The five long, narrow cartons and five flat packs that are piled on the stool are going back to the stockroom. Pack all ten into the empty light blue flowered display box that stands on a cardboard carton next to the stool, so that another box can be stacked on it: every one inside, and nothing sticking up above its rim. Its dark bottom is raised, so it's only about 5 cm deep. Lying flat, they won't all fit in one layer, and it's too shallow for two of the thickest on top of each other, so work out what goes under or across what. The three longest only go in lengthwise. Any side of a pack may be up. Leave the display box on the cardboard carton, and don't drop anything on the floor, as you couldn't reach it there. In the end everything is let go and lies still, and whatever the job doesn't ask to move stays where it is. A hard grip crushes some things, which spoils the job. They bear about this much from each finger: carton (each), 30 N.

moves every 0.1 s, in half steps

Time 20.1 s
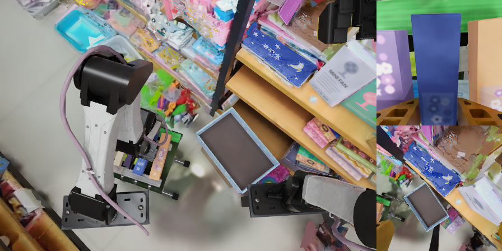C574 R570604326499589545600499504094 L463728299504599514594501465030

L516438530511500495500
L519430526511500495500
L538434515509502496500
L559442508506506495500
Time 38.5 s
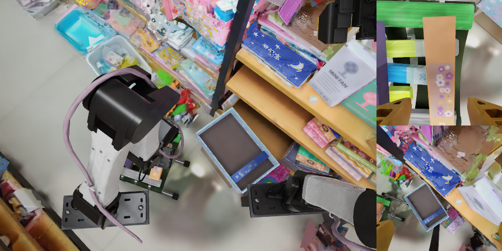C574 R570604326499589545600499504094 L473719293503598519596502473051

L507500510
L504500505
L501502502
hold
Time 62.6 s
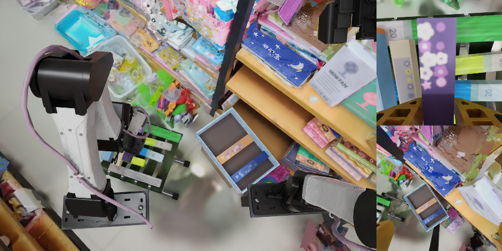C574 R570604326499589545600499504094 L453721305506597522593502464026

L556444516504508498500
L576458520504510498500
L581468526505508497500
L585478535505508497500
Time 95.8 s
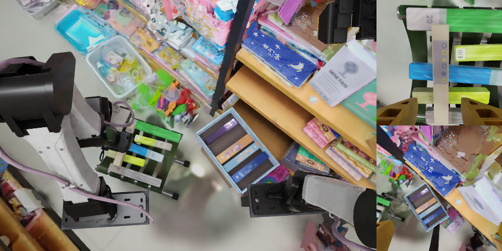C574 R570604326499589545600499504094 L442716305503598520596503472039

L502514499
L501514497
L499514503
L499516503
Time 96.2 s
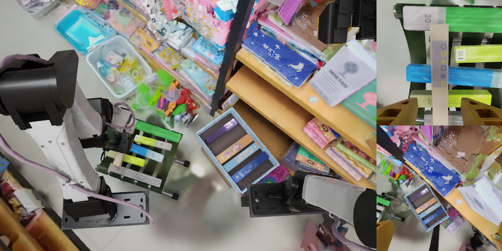C574 R570604326499589545600499504094 L442718305504598520596502472039

L500516500
L499510498
L499504498
hold
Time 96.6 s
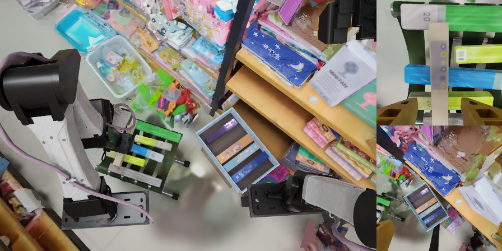C574 R570604326499589545600499504094 L442720304504598520596502472039

hold
L498514501
L498526501
L499532498
L499532494
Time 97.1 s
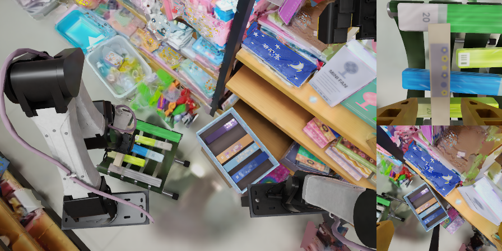C574 R570604326499589545600499504094 L442724305504598520596502472039

L498528496
L500524496
L500516496
L500514496
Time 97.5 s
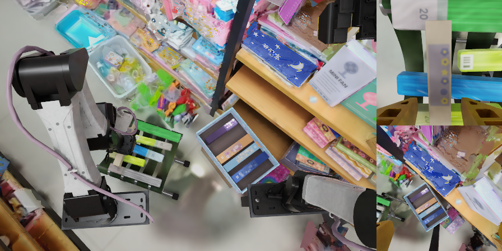C574 R570604326499589545600499504094 L442727305504598520596502472039

L499514498
L500512496
L500512496
L500512496
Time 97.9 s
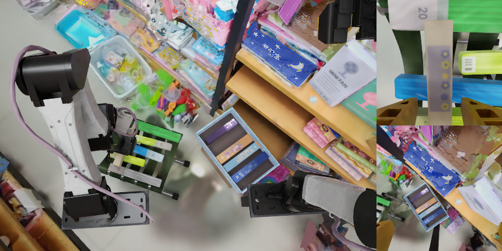C574 R570604326499589545600499504094 L442729305504598520596502471039

L500514496
L500512496
L500508496
L500504496
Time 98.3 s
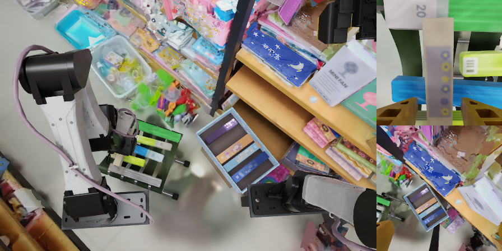C574 R570604326499589545600499504094 L442731305504598520596502471039

L500502496
L500502496
L500502496
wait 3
L499500498500498500495
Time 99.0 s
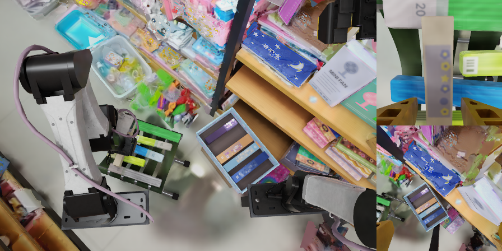C574 R570604326499589545600499504094 L442731305504598520596502472038

L499500498500498500495
L501500497500500500493
L501500497500500500493
L500500496497500499493
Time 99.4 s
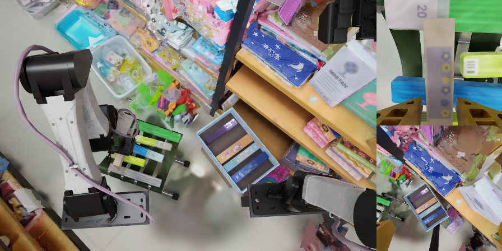C574 R570604326499589545600499504094 L442731305504598521596502472029

L500500496497500499493
L501500497498500501493
L499500498500500500493
L499500498500500500493
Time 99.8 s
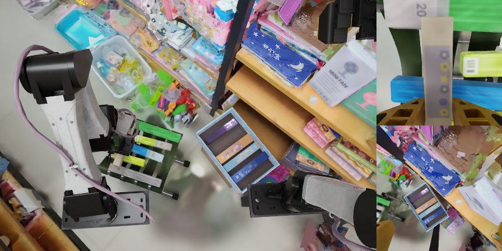C574 R570604326499589545600499504094 L442731305504598520596502472022

L501500497500500500495
L499500498500500500495
L498478514504500500506
L496458529510500502500
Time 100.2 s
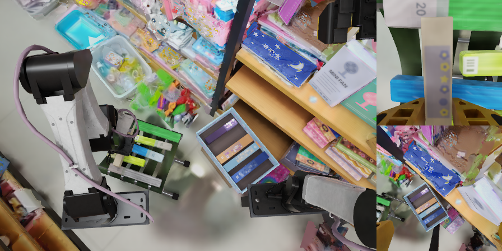C574 R570604326499589545600499504094 L442730305504598520596502472022

L504440533512500501500
L515432533513500500500
L544446524509504500500
L568460517506508499500
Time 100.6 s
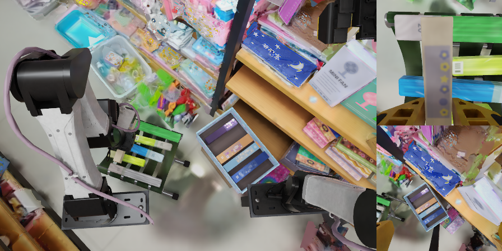C574 R570604326499589545600499504094 L447722307505597522595502470022

L553476515504504500500
L553480515504502500500
L563484512502504499500
L552484518504504500500
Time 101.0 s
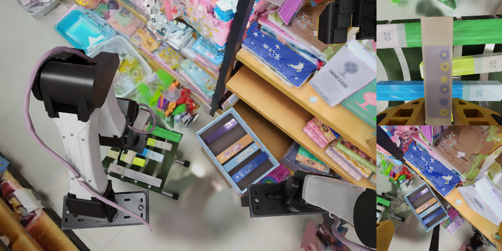C574 R570604326499589545600499504094 L457721305506598519593501464022

L557484528508504498500
L570484536510506498500
L585486535508510498500
L591486535510510498500
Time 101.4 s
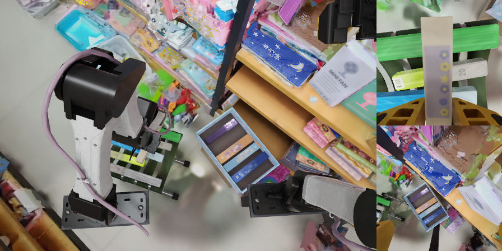C574 R570604326499589545600499504094 L468721306508598517590501457022

L591486535510510498500
L590488531508510498500
L589490529506510499500
L589492529505510497500
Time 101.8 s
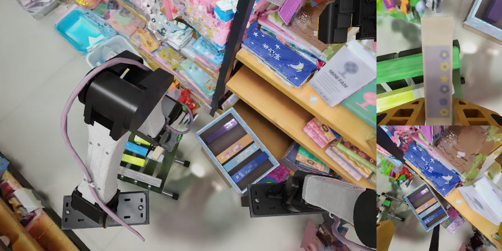C574 R570604326499589545600499504094 L482720308510598517586501449022

L589496525505510497500
L587500521504510500500
L586502515503512501500
L587502517504512500500
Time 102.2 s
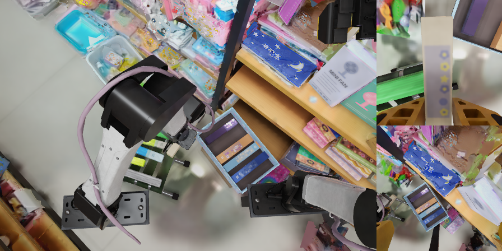C574 R570604326499589545600499504094 L496721309511598516581500442022

L589500520506512499500
L591500519504512500500
L592502521504514500500
L594504522505514497500
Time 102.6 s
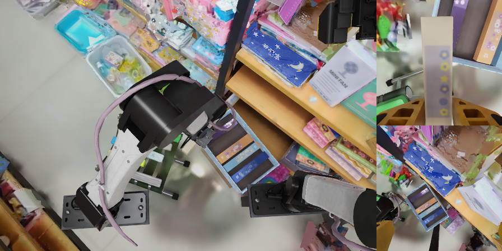C574 R570604326499589545600499504094 L510722311512598515576500435022

L593508520505514497500
L592512517505514497500
L589520516506516499500
L588524514506516499500
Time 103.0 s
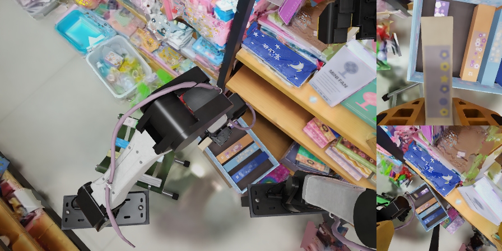C574 R570604326499589545600499504094 L523725313514598515571500429022

L579534514504516500500
L573540515504516498500
L559544512504516498500
L547544507504516498500
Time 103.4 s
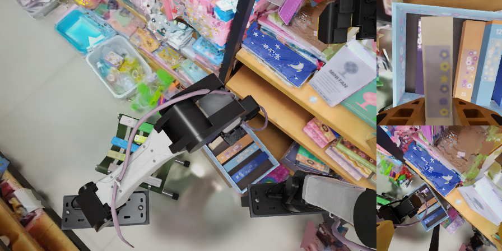C574 R570604326499589545600499504094 L533733315515598514566501425022

L535540504504516500500
L530538504504516498500
L527532505504514498500
L525528506505512496500
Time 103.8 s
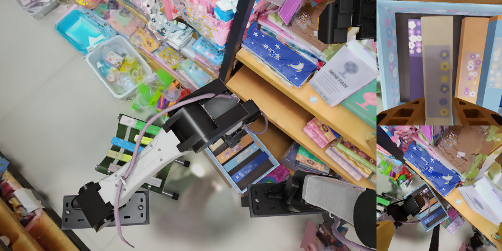C574 R570604326499589545600499504094 L534740314514598514563502422022

L523514507505510496500
L522504505505508496500
L523498507505508496500
L525496506505508496500
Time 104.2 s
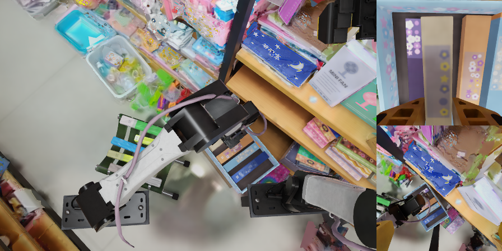C574 R570604326499589545600499504094 L534742314514598514562502421022

L523496507505506496500
L522496505503506496500
L517498503503504496500
L510506502
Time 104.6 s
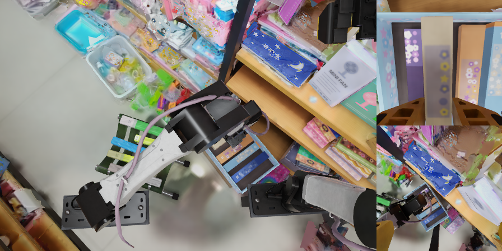C574 R570604326499589545600499504094 L537741315517597515560502420022

L504514498500504500500
L499516498
L500516500
L503514501
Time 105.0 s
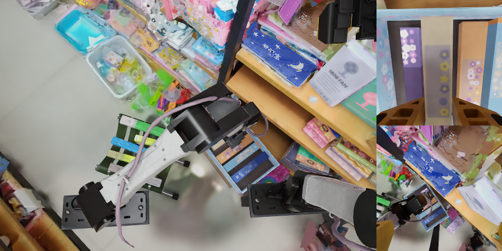C574 R570604326499589545600499504094 L537744315516598515559502419022

L505512502
L503512501
L503508501
hold
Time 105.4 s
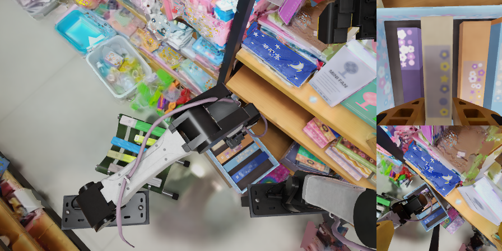C574 R570604326499589545600499504094 L537746315516598515559502419022

hold
L503498501
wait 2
L503516501
L504534500
L502544499
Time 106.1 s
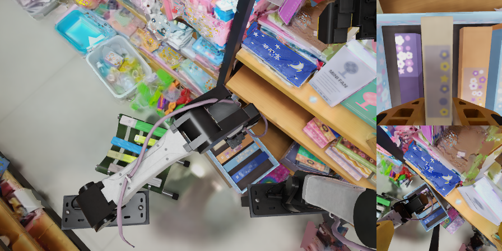C574 R570604326499589545600499504094 L538749316517597515559502419022

L495548494
L497540495
L501530497
L503518501
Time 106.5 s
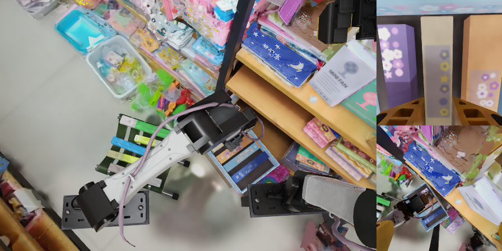C574 R570604326499589545600499504094 L537756315516598514558502419022

L503514501
L503514501
L500514500
L499516498
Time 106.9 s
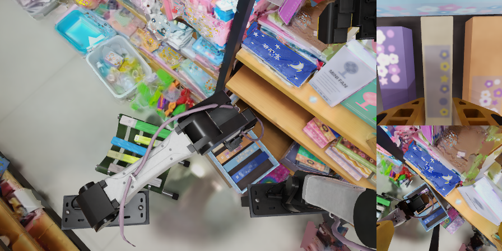C574 R570604326499589545600499504094 L538758315517597515558502419022

L499516498
L499516498
L499514498
L499510498
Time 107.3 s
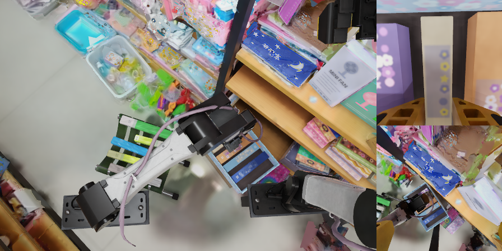C574 R570604326499589545600499504094 L538761315517598514558502419022

L499504498
hold
hold
hold
L500500500500500500514
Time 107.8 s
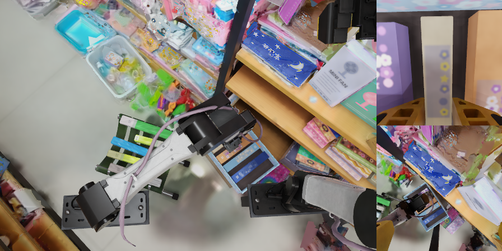C574 R570604326499589545600499504094 L538761315517598515558502419024

L500500500500500500507
hold
hold
hold
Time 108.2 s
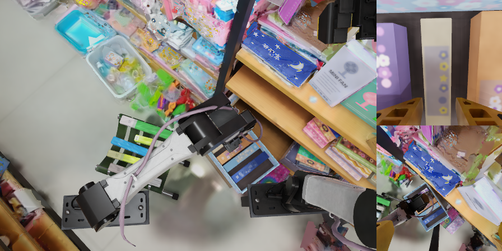C574 R570604326499589545600499504094 L538761315517597515558502419029

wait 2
L512476507503500496500
L525450517506500493500
L530440521505500491500
L527420520505500491500
L524404518505500491500
L513392514504498494500
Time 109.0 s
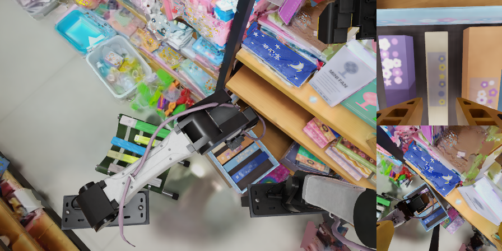C574 R570604326499589545600499504094 L539753316519597516558502419029

L505386511
L500396509
L488398508502498499540
L478400504500496500540
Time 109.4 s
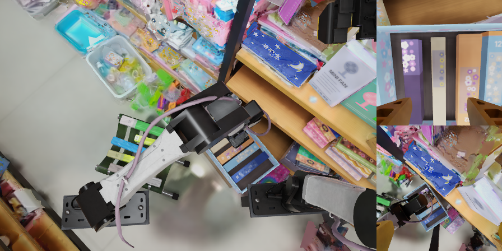C574 R570604326499589545600499504094 L539740316520597516558502419059

L472398502500496500540
L468396508504492498526
L463394511505486497514
L455398512505482497500
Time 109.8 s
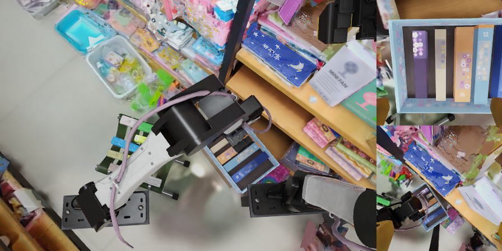C574 R570604326499589545600499504094 L535726314520597516560502420093

L449402513504478500500
L442404514504476500500
L441406514506476499500
L437406516508476498500
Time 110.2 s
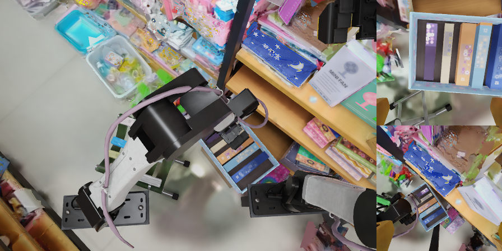C574 R570604326499589545600499504094 L528713314519596519566502425093

L433410513507476501500
L431412512507476501500
R488508499500496500495 L431414512509476500500
R476516496499494498495 L431414512509476500500
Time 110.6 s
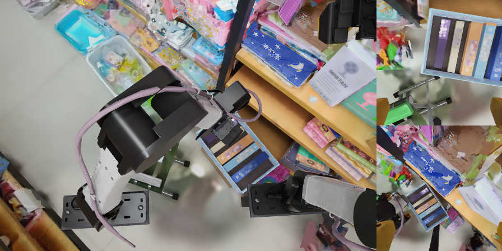C574 R569605326499589545600499505091 L520700314517596522573503431093

R468524493497490499493 L429414513509478500500
R475518489497494499493 L444436513506482499500
R473520490499494498493 L442438512508482498500
R466524489501492497493 L432438505507480501500
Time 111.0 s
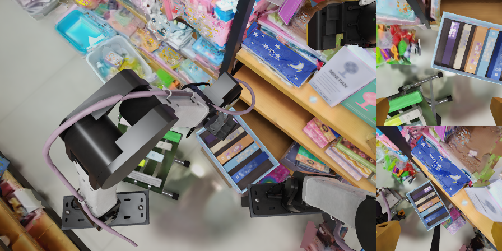C574 R564608326496590544599499511081 L513690315517595526578503437093

R460532485498490496493 L420428504507478501500
R473522489498494496493 L441440510509482500500
R473524490498494496493 L441442510507482501500
R469526490498494496493 L430444502505482502500
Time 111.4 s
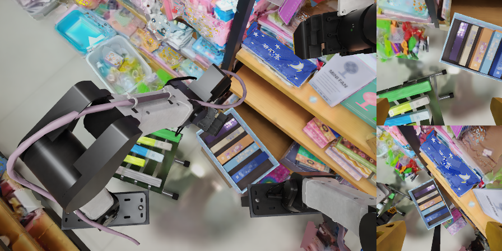C574 R558612325494590543598499517070 L505681316515595529582504443093

R463532486498492496493 L420434504507478501500
R475524489499496498493 L439446506509482500500
R475524489498496496493 L438448505507482501500
R469526490498492496493 L428450498504482503500
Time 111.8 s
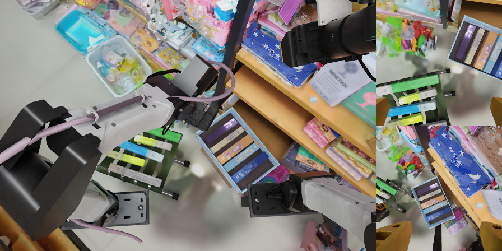C574 R552616323492591541597498523059 L497671316514594532586505449093

R461532487498490496493 L419438502505480502500
R475524489498494496493 L440448504508484498500
R475524489498496496493 L442450503509484500500
R471526489500494496493 L434448500505484502500
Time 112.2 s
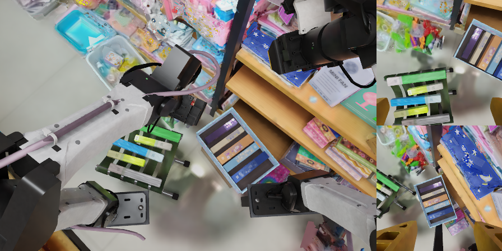C574 R547620322490591540596498529049 L489663317512593534590504456093

R463532486498492496493 L423436501507482501500
R477524489498496496493 L443444507509486500500
R478524490501496497494 L450438510511488499500
R472526491501494497500 L446430512511488499500
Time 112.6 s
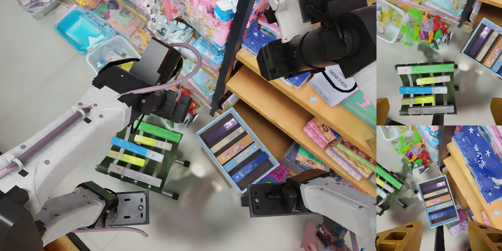C574 R541624321489592539594497534040 L480656316509593535593505464093

R465532486498490496500 L436416514513486499500
R475526489498494496500 L454428515514490498500
R476526491498494496500 L455430512512490497500
R472530491498494496500 L447432505510488498500
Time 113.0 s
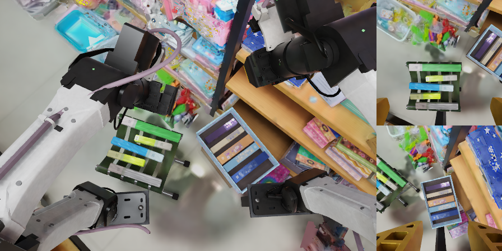C574 R535628320487592538592497540040 L472647317506592538595506471093

R464538488497490495500 L437420507512486497500
R476532491497494495500 L455430508512490497500
R476534491495494494500 L455432508512492497500
R471538494495494494500 L449432504510490498500
